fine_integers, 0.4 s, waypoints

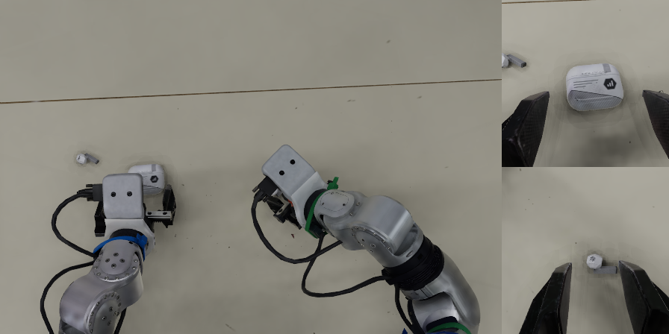R 309 -32 43, 42 44 -79, 72 -70 -1, 33. L 318 163 40, 79 -5 -61, -6 -100 1, 70. Camera 81 17 940, 28 -1 -96, -4 -100 0
30914,-3177,4251,-25351,-10707,-8580,3275,31773,16342,4050,27896,-770,13635,6991

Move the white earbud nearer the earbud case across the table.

31448,-2705,1573,-25483,-10649,-8557,3215,33138,16055,1374,28351,477,13921,6888
